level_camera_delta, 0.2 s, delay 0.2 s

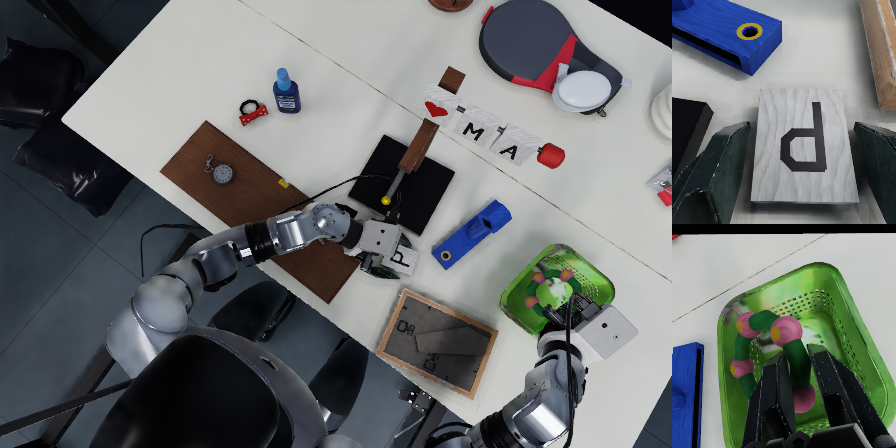R 356 722 29, 50 63 59, 70 11 -71, 14. L 114 824 122, 80 50 -31, -36 -1 -93, 58. Camera 833, 0 98 22, 100 0 0

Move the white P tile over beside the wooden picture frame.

R510551498497505499486 L500500500500500500501
